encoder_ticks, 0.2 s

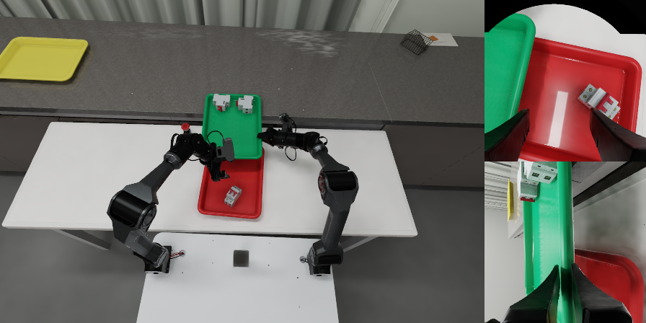R joints 5 119 -79 83 51 -33, 470 -84 119, 38 81 -44, 0 -47 -88, 11. L joints -26 96 -74 -29 58 66, 301 59 156, 13 -46 -88, -99 -15 -7, 67. Camera -140 9 1001, 48 -1 -87, 1 -100 2
2104,3403,1153,2988,2628,1668,11,1749,3138,1201,1717,2709,2795,67

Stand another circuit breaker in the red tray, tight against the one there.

2101,3402,1153,2986,2628,1669,0,1751,3150,1167,1768,2662,2634,68
